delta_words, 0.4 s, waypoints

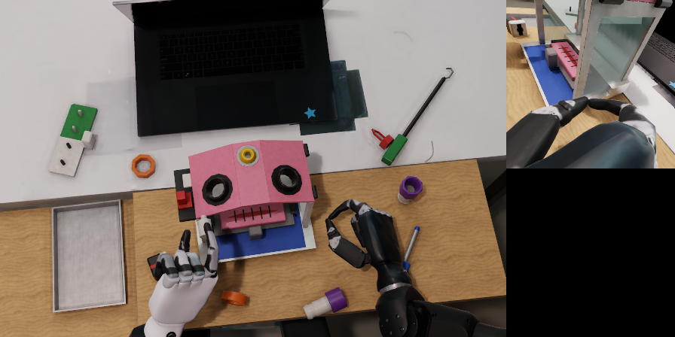R 124 1056 336, -84 33 43, 38 -19 90, 0, tips 10 98 159, 10 127 172, -5 100 117, -19 108 113, -38 117 111. L -85 946 276, 3 0 100, 63 -77 -2, 41, tips 10 97 159, 11 161 162, 26 112 111, 34 109 111, 57 108 108. Camera 1117, 0 93 37, 100 0 0

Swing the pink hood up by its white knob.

R right 0t500500500 L right 13 down 12 away 7 tipaway 0 close 3t500500500
